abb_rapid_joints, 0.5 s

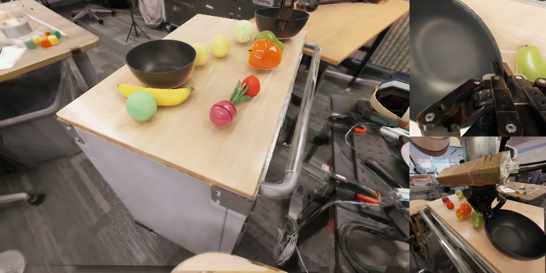R joints -16 -3 -8 -139 -12 139 -25, 441 -225 65, 0 -15 -99, -16 98 -15, 6. Camera 389 460 294, 27 -60 -75, -92 -40 -1
MoveAbsJ [-16.3,-3.4,-8.2,-138.9,-12.5,139.3,-25.3], vmax, fine, tool0;
g_MoveTo 6.4;

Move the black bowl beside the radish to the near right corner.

MoveAbsJ [-16.8,-1.6,-8.5,-139.9,-15.4,144.0,-23.4], vmax, fine, tool0;
g_MoveTo 0.0;
